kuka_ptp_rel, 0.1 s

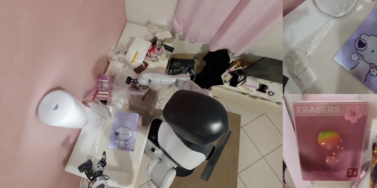R joints -42 -58 41 -79 -43 10 70, 518 -196 42, 32 13 -94, 38 -92 0, 112. L joints 105 -53 -145 -121 11 -30 -78, 354 446 325, 75 -32 -58, -37 -93 3, 120. Camera 202 148 1249, 17 -24 -96, -80 -60 0

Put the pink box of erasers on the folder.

R: PTP_REL {A1 -0.32, A2 -0.19, A3 -0.16, A4 0.50, A5 -0.22, A6 -0.02, A7 -0.85}
R: GRIP(111.5)
